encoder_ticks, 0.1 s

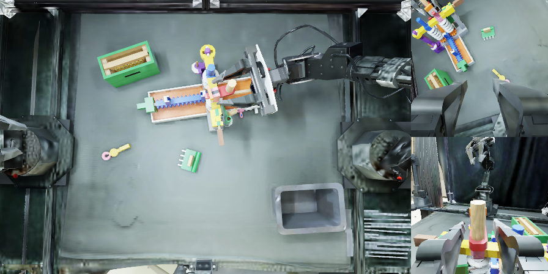R joints -42 13 42 119 73 30, 132 -33 190, -29 96 1, 96 29 0, 40. L joints 6 -61 32 -3 77 31, 17 303 315, 1 -66 -75, -90 32 -29, 32. Camera -5 -7 717, 7 1 -100, 1 -100 0
1572,2193,2520,3397,2880,2391,40,2119,1353,2410,2009,2927,2399,32

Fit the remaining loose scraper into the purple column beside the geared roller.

1530,2171,2548,3363,2911,2389,41,2225,1406,2393,1938,2929,2527,32
